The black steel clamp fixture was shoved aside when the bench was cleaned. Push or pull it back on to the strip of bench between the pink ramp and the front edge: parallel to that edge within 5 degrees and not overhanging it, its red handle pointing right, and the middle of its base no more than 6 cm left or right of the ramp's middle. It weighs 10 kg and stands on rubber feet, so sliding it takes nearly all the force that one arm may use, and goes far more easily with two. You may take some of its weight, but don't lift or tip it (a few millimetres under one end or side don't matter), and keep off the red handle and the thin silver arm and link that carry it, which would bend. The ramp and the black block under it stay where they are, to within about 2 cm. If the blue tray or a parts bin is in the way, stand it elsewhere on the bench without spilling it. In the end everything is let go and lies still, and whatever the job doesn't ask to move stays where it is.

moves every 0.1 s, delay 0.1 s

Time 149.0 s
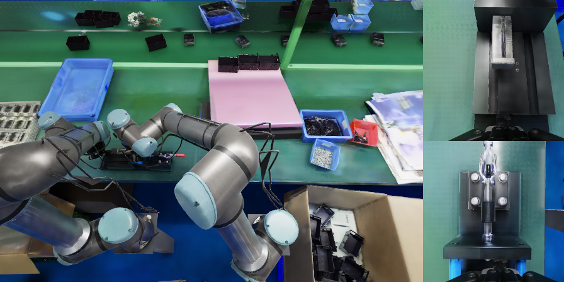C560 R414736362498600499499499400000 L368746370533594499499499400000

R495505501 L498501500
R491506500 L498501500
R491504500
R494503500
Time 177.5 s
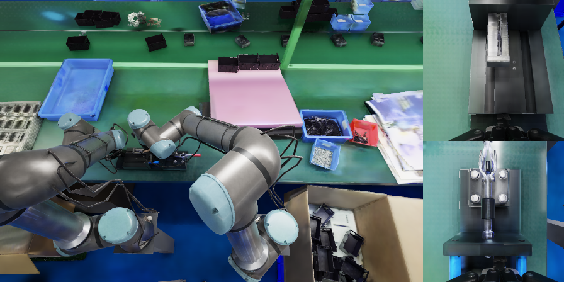C560 R432736362498600500498500400000 L387747369534594499498500400000

L495502500
L497501500
L498501500
hold
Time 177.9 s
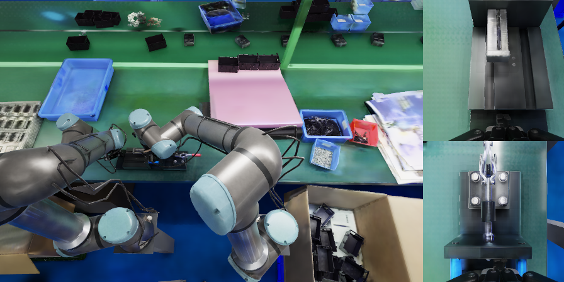C560 R433736362498600500498500400000 L386747369535594499498500400000

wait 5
R499504500500500498500 L504501499500500501500
R499508500499500497500 L507502499
R501506500499500497500 L509501499
R504503500 L509499499
R504501500 L506498499
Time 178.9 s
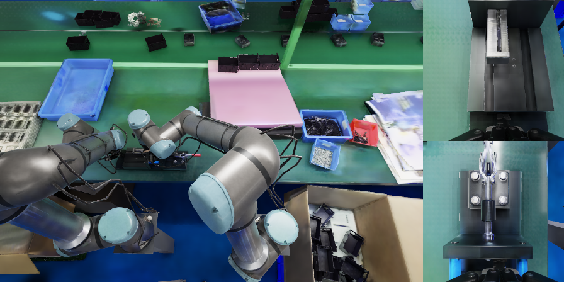C560 R433737362500600500498500400000 L387748369535594499498499400000

R503500500 L504498499
R503500500 L503498500
R502500501 L503499500
L503499500
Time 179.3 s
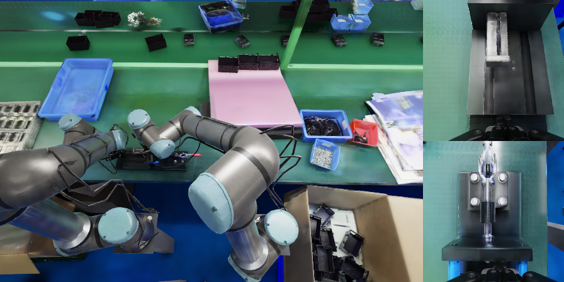C560 R433737362500600499498499400000 L387747369534594499498499400000

L503499500
L503499500
L503499500
L503499500
L503499500
L503499500
L503499500
L503499500
R521494502 L521493501
R540488503 L539487502
R539489503 L539487502
R500500500 L500500500500500500500
R500500500 L500500500
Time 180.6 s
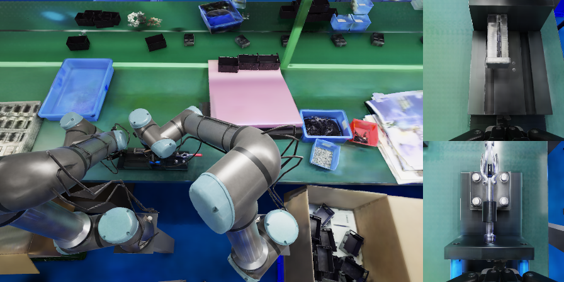C560 R434736363500600499498499400000 L389746369533594499498499400000

R497504500 L497502500
R495505500 L498501500
R494505500 L498501500
R489505499 L498501499
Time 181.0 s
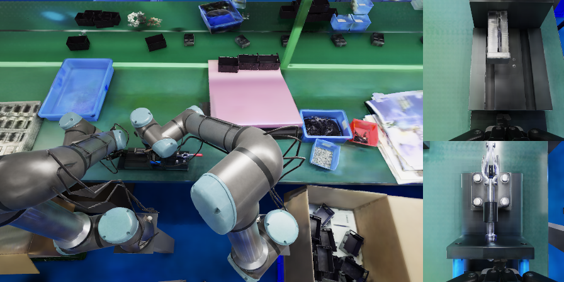C560 R435736363500600499498499400000 L388747369533594499498499400000

R491503498
R492503499
R495502498
R497501499
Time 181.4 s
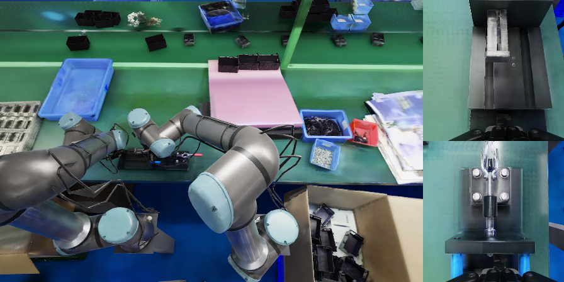C560 R433737363501600499498499400000 L388747369533594499498499400000

R498501499
R498501499
R498501499
hold
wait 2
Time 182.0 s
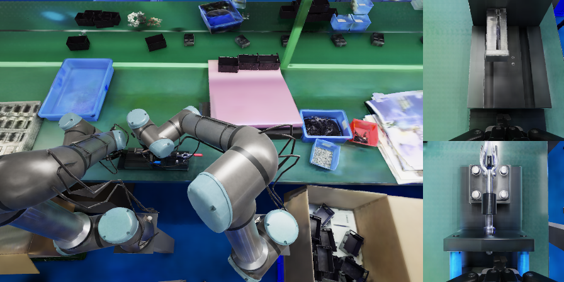C560 R432737363501600499498499400000 L388747369533594499498499400000

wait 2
R505500499 L504502502
R511501499501500501500 L507505504500500498500
R512500499 L509503503
R513497500 L509501502
R509497500 L507500501
R506497500 L505499501
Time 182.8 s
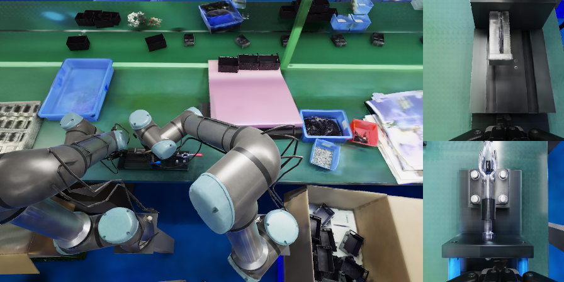C560 R434737362500600500498500400000 L389747370534594499498500400000

R504498500 L503500500
R503499500 L503500500
R503499500 L502500500
R503500500 L502500500
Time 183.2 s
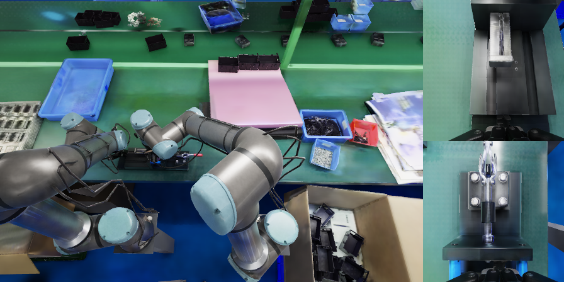C560 R435737362500600500498500400000 L390747370534594499498499400000

R503500500 L502500500
R503500501 L502500500
R503500501 L503500500
R503500501 L503500500
R503501501 L503500500
R503501500 L502500500
R503501500 L502500500
R522494502 L521494502
R541487503 L539487503
R540487503 L538488503
R500500500 L500500500500500500500
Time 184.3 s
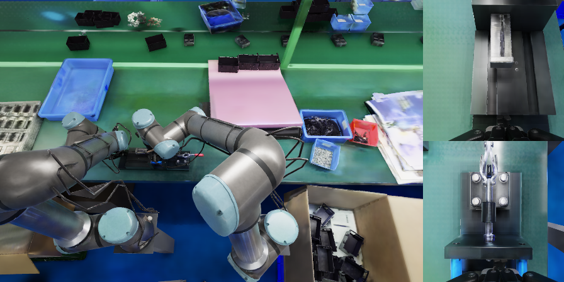C560 R436736363499600500498500400000 L391747370534594499498499400000

R500500500 L500500500
R499503500 L503500500
R498503500 L504500500
R493504499 L503499500
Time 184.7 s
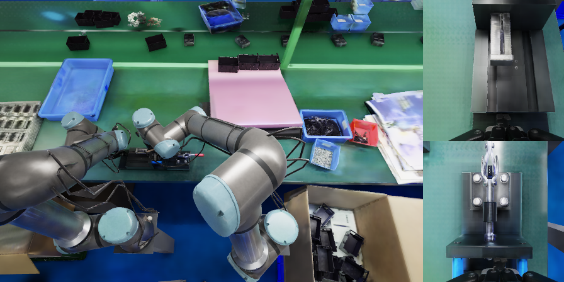C560 R437735363499600500498500400000 L391746370534594499498499400000

R493503499
R494503500
R496502500
R497501500
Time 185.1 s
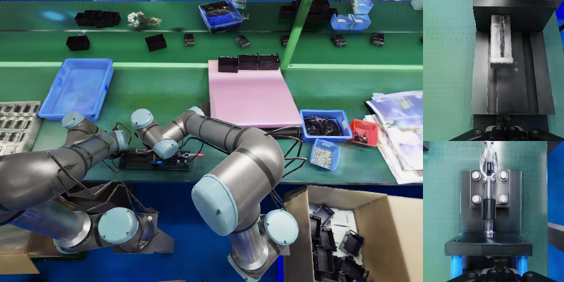C560 R436736363500600500498500400000 L391746370534594499498500400000

R498501500
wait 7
R503503499 L499504500
R506505498500501500500 L499508500500501499500
R508504498 L501507500
R509501499 L502504499
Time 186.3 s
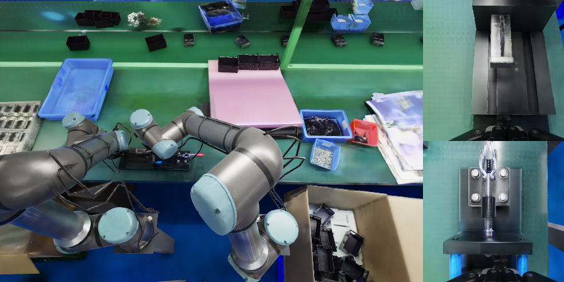C560 R435737362500600500498500400000 L391747370534594499498500400000

R507499500 L503501500
R505498500 L502500500
R503498501 L502500500
R502499501 L502500500
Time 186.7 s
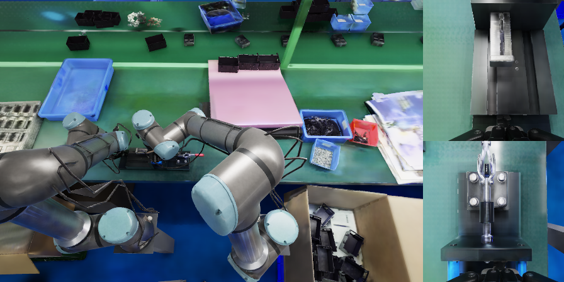C560 R437737362500600500498500400000 L391748370534594499498500400000

R502499501 L502500500
R502500501 L502500500
R502500501 L502500500
R502500501 L502500500
R502500501 L502500500
R502500501 L502500500
R502500501 L502500500
R502500501 L502500500
R502500501 L502500500
R521494502 L520494500
R541489504 L538488500
R540489504 L538488500
R500500500 L500500500500500500500
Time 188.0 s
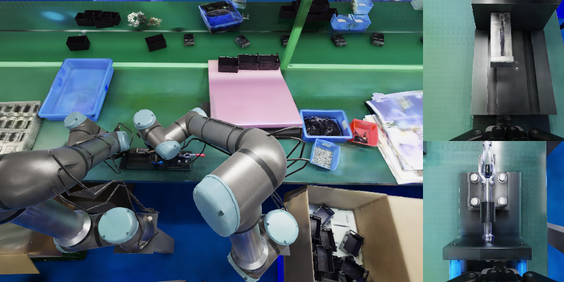C560 R438736362499600500497500400000 L392747370533594499498500400000

R500500500 L500500500
R499503500 L506499500
R498503500 L506499500
R493504500 L504499500
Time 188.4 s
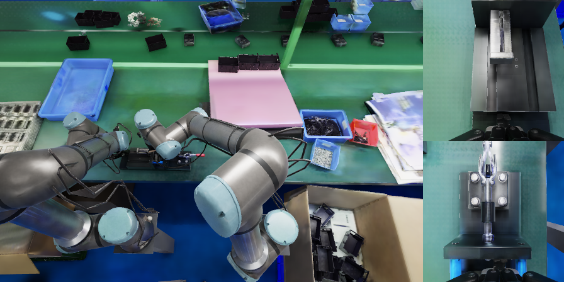C560 R438736362499600500498500400000 L391747370533594499498499400000

R493503500 L502499500
R494502500
R496501500
R498501500
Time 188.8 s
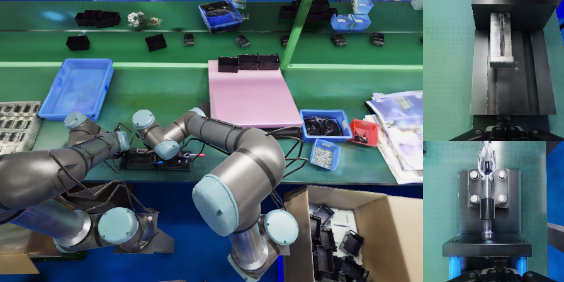C560 R437736362500600500497500400000 L392747370533594499498499400000

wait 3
R501502500 L499502499500500498500
R504504501 L499505499
R506502501 L500503499
R507500501 L502501499
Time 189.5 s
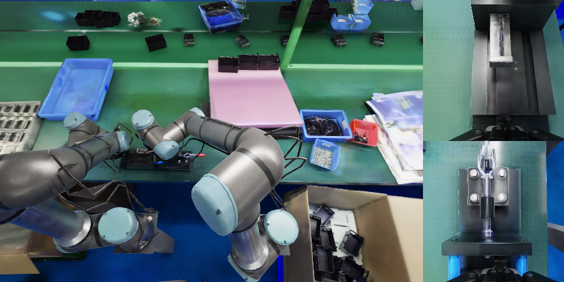C560 R436737362500600500497500400000 L392747370534594499498500400000

R507499500 L502500499
R505498500 L502500499
R503498500 L502500499
R502499500
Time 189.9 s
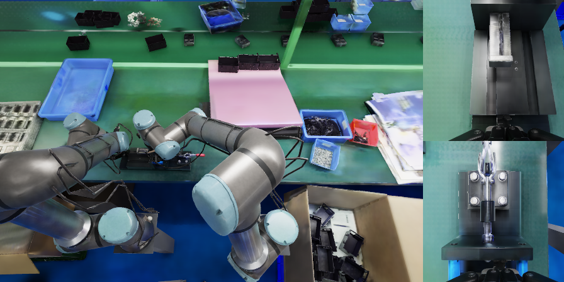C560 R438737362500600500497500400000 L392747370534594499498500400000

R502499500
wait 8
R520494502 L520494501
R539488503 L538487502
R539488503 L538487502
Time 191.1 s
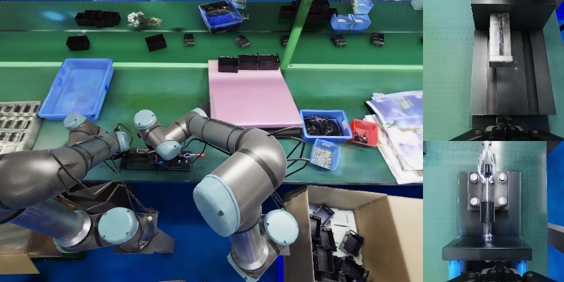C560 R438736362499600500498500400000 L393747370534594499498500400000

R500500500 L500500500500500500500
hold
R499503500 L504499500
R498503500 L504499500
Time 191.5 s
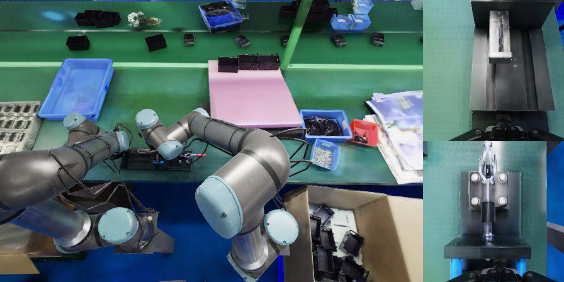C560 R439735362498600500498500400000 L392747370534594499498500400000

R493504500 L502499500
R493503500
R494503500
R496502500
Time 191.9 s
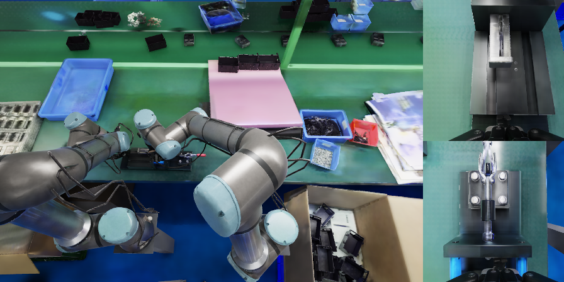C560 R438736362500600500497500400000 L393747370534594499498500400000

R497502500
R498501499
R498501499
hold
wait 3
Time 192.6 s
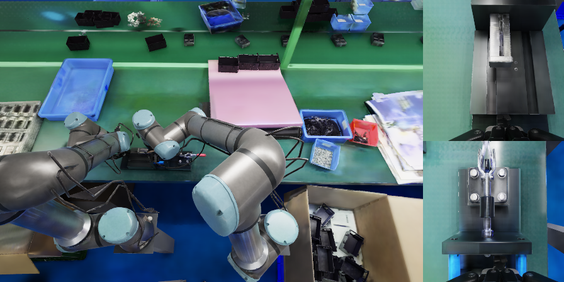C560 R437736362500600500497500400000 L393747370534594499498500400000

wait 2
R504502501 L500503500500500499500
R507504502500499501500 L500506500
R508502502 L501504500
R509500501 L503501499
R507498501 L503500499
R505498500 L503499499
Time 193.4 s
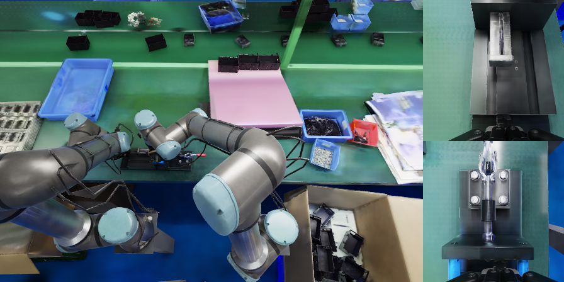C560 R438737362500600500498500400000 L393748370534594499498500400000

R503498500 L502499500
R503499500 L502499500
R503499501 L502499500
R503499501 L502499500
R503499501 L502499500
R503500501 L502499500
R503500501 L502500500
R503500501 L502500500
R503500501 L502500500
R503500501 L502500500
R503500501 L502500500
R522494502 L520493501
R541489503 L539487502
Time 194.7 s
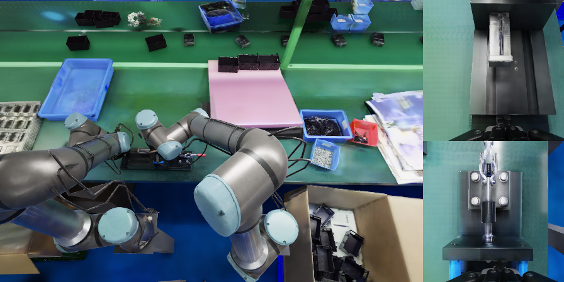C560 R439737362499600500498500400000 L393748370534594499498500400000

R541490503 L538487502
R500500500 L500500500500500500500
R500500500 L500500500
R497503500 L498502499
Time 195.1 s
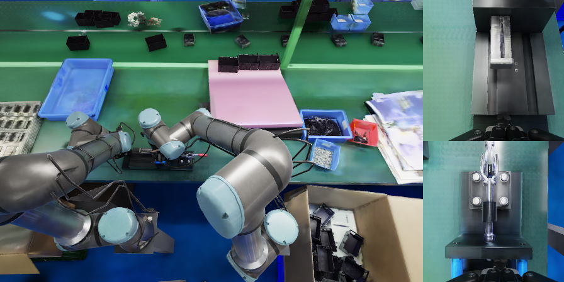C560 R441735363497600500499500400000 L395746370534594499498500400000

R495503500 L497502499
R490504500 L497501499
R491502500 L498501499
R493502500
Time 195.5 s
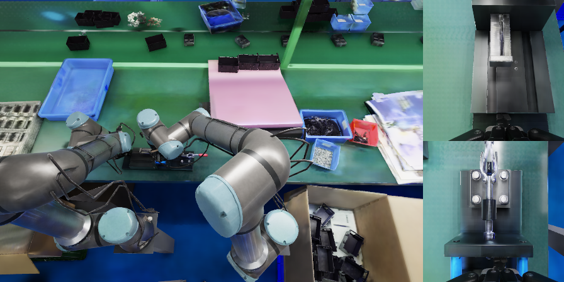C560 R440736363499600500498500400000 L395746370534594499498500400000

R496501500
hold
hold
hold
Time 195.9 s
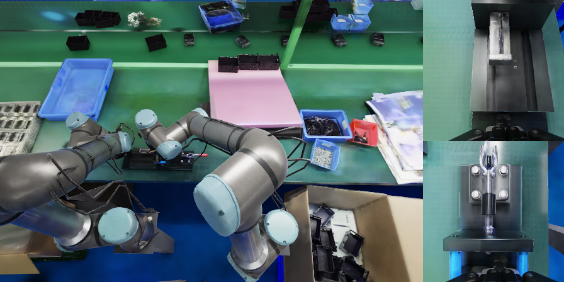C560 R438737363499600500498500400000 L395747370533594499498500400000

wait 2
R506502499 L502503499500501499500
R511503499 L503506498
R512502499 L505504498
R512499500 L506501498
R509498500 L505500499
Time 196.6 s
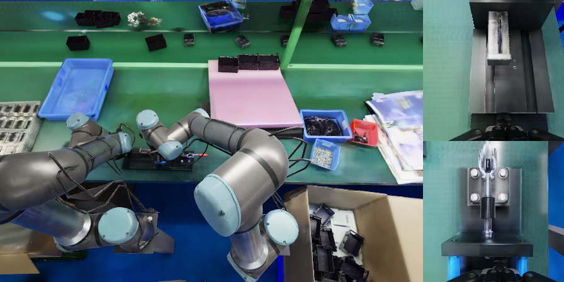C560 R440737362499600500498500400000 L395747369534594499498500400000

R506498500 L504499499
R504498500 L503499500
R503499500 L503499500
R503499500 L503499500
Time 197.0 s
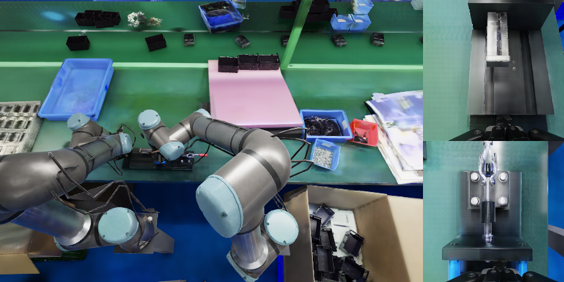C560 R441737362499600500498500400000 L395748369534594499498500400000

R503500500 L503499500
R503500500 L503499500
R503500500 L503499500
R503500501 L503499500
R503500501 L503499500
R503500500 L503499500
R503500500 L503499500
R503500500 L503499500
R523493502 L521493501
R542487503 L539486502
R500500500 L500500500500500500500
R500500500 L500500500
R497503500 L497501500
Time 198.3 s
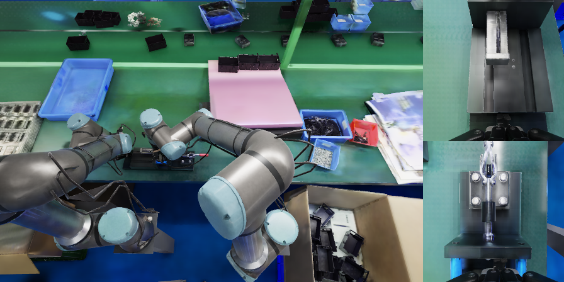C560 R442735362497600500499500400000 L395748369534594499498500400000

R497503500 L498501501
R497502499 L498501500
R498501500 L498501500
hold
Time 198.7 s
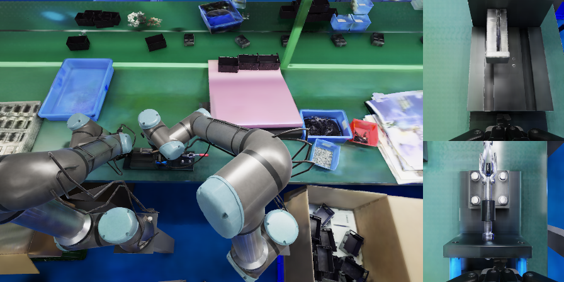C560 R441736362499600500498500400000 L395748369533594499498499400000

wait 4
R501502500 L502500502
R502505501 L505500503
R504503500 L507499503
R506501500 L508497502
R505500500 L506497501
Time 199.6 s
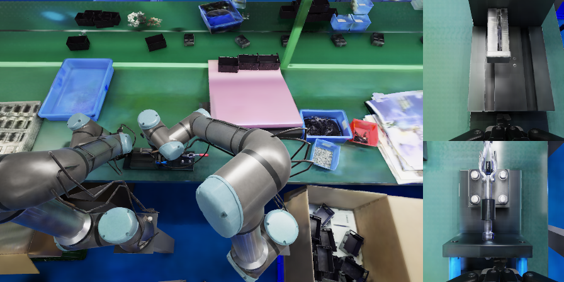C560 R441737362499600500498500400000 L395748369533594499498500400000

R504499500 L504497501
R503499500 L503498500
R502499500 L502499500
R502500500 L502499500
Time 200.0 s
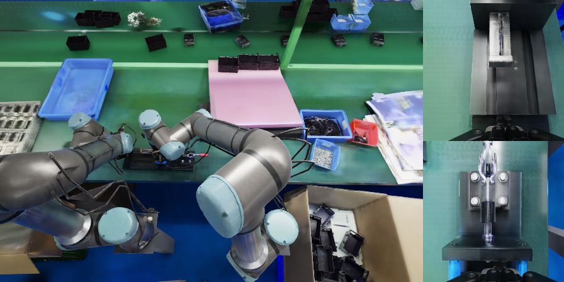C560 R442737362499600500498500400000 L396747370533594499498500400000

R502500500 L502499500
R502500501 L502499500
R502500501 L502499500
R502500501 L502499500
R502500500 L502499500
R502500500 L502499500
R502500500 L502499500
R502500501 L502499500
R521495502 L520493501
R540490503 L538486502
R540490503 L538486502
R500500500 L500500500500500500500
R500500500 L500500500
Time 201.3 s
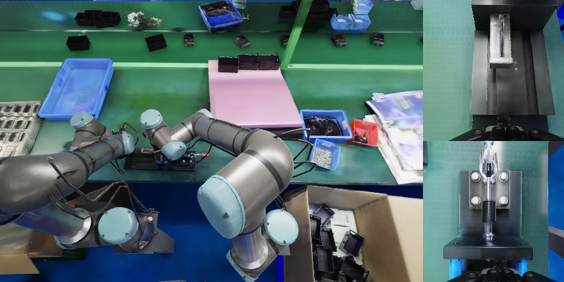C560 R443736362498600500499500400000 L398747370532595499498499400000

R497504500 L496502500
R496504500 L497501500
R491505500 L497501500
R492504500 L498501500
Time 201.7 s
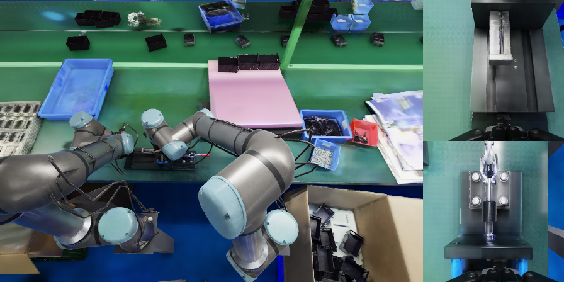C560 R443736363498600500498500400000 L397747370532595499498499400000

R493502500
R496502500
R497501500
hold
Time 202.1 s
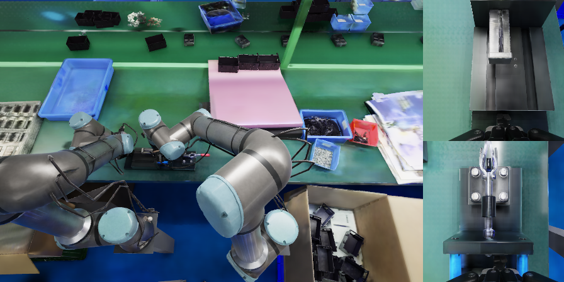C560 R442737363499600500498500400000 L397747370532595499498499400000

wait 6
R505501499 L502502499500500499500
R509503499500500499500 L504504498500500498500
R510501499 L506502498
R511499500 L507500498
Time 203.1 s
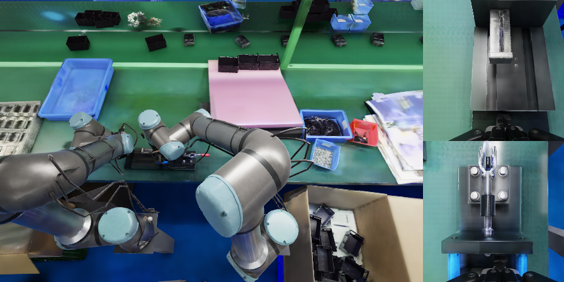C560 R442737362499600500498500400000 L397747370533595499498500400000

R508497500 L505499498
R506497500 L504499499
R504498500 L503499499
R503499500 L502500499
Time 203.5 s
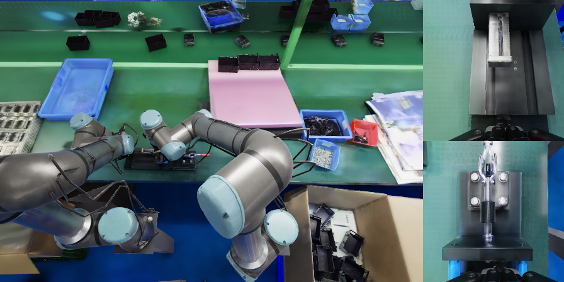C560 R443737362500600500498500400000 L398747370533594499498500400000

R503500500
R503500500
R503500500
R503500500
R503500501
R503500501
R503500501
R503500501
R503500501
R522494502 L520493500
R541487503 L538486501
R541488503 L538486501
R500500500500500500500 L500500500
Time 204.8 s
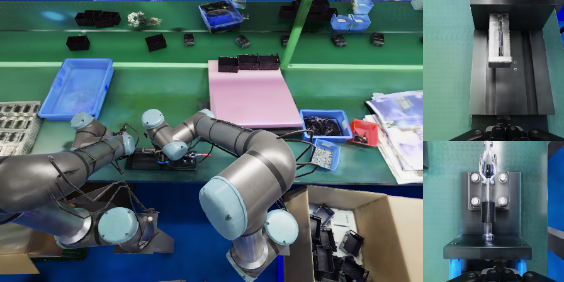C560 R444736362499600500499500400000 L399747370533594499498500400000

hold
R493503499 L496502500
R494501499 L495502500
R497500500 L491504500
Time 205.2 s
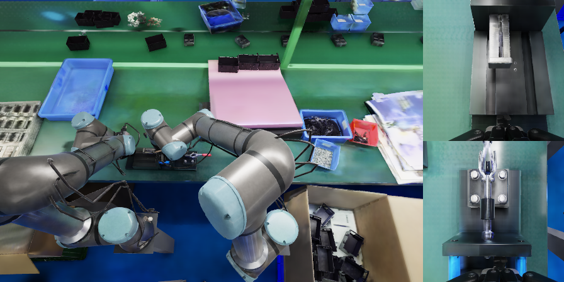C560 R444736362499600500499500400000 L399747370533594499498500400000

R498500501 L492503500
L494502499
L497501499
hold
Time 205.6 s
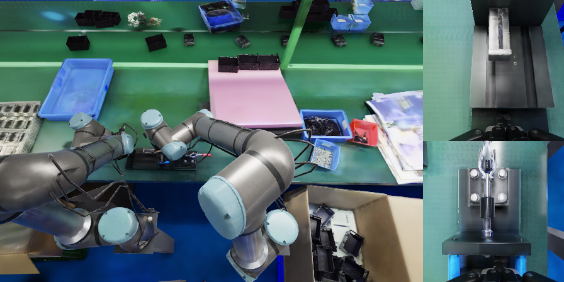C560 R444736362499600500499500400000 L398747370533594499498500400000

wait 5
R504502500 L504502501
R507505500499501498500 L508504501
R509503500 L510502501
R510501500 L510500501
